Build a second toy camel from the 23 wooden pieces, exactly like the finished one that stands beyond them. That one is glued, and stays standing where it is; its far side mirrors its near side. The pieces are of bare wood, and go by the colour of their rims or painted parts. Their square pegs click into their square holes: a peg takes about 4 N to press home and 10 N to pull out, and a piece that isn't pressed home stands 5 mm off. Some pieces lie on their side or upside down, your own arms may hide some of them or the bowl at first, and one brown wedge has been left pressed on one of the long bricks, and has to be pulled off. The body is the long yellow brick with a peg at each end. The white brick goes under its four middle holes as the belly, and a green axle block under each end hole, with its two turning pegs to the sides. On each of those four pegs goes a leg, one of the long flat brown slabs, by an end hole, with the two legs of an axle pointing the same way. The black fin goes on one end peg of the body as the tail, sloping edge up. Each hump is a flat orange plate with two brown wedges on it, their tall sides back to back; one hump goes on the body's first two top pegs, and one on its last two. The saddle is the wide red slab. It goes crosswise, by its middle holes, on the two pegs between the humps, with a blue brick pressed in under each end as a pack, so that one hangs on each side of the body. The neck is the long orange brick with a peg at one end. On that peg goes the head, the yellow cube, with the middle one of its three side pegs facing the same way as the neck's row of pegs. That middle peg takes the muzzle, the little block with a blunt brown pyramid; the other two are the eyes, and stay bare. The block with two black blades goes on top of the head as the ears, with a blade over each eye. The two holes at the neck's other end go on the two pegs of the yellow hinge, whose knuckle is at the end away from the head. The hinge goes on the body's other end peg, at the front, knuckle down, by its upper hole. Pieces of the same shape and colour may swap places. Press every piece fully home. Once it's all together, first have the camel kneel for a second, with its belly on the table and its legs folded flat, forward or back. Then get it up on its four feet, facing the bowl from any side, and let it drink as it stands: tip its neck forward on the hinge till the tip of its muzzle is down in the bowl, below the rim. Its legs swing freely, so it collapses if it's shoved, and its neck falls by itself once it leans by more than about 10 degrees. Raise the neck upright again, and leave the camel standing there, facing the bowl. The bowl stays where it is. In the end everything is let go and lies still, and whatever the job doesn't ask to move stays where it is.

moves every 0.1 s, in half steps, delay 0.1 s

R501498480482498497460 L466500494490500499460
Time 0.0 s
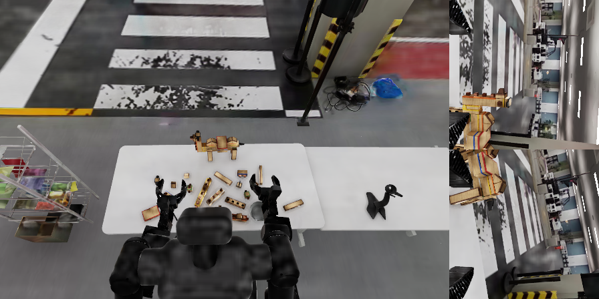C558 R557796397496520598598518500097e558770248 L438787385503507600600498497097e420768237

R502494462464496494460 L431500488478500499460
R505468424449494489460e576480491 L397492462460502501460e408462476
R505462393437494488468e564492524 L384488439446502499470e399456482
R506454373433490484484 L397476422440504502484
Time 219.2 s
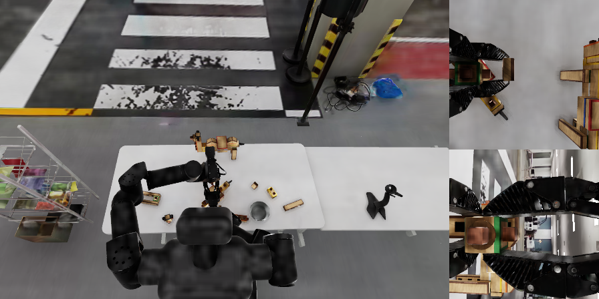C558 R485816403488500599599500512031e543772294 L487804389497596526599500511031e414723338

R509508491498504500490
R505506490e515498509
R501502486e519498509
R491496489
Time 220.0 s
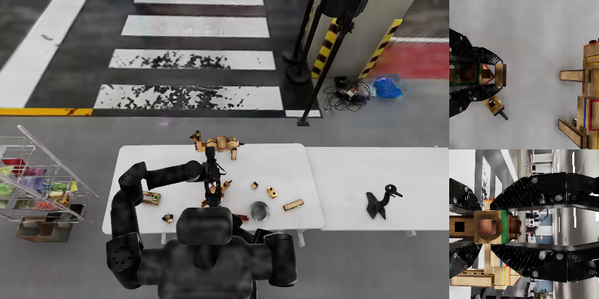C558 R487817401491501600600500509031e546772294 L487804389497596526599500511031e414723338

R498504494
R498504494
R498504496
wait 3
R500502496
R500504494500498498490
R502504496
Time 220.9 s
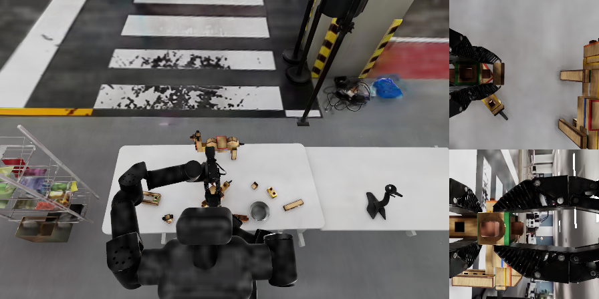C558 R487818400490501599600500510031e546772293 L487804389497596526599500511031e414723338

R502500498
R498498496
R498498496
R500500496e509496511
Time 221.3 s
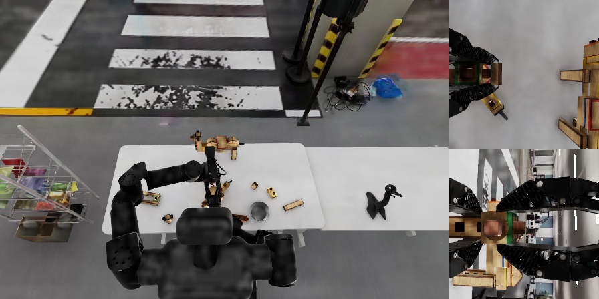C558 R487818399489501599599499511031e546773293 L487804389497596526599500511031e414723338

R502500496e509496513
R496496498
R498496496
R498496496
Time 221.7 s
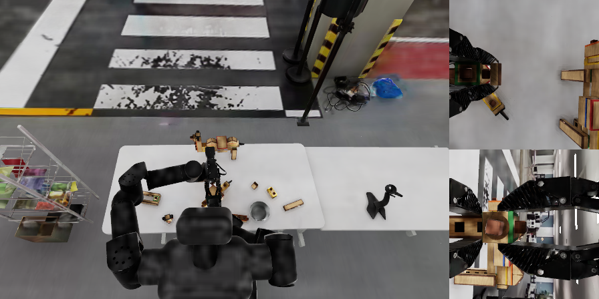C558 R487819398490501599599499510031e548772295 L487804388498597526599500511031e414723338

hold
hold
hold
hold
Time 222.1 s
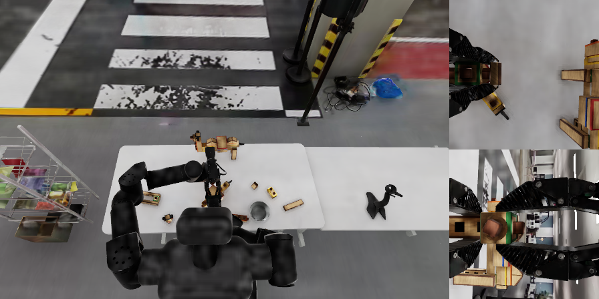C558 R487818398490501599599499510031e548772295 L488804388498597526599500511031e414723338

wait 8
R498500502
R496500506
R497500512
R497500516
R499498514
R503496508 L502500496
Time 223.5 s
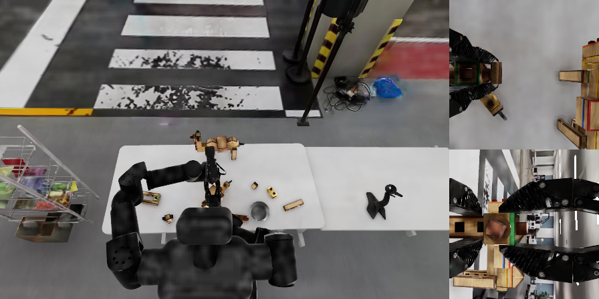C558 R486819399489501599599499511031e546772295 L487804389497596527599500511031e414723338

R502496502 L502500496
R502496502 L502500496
Re505496510
Re505496510
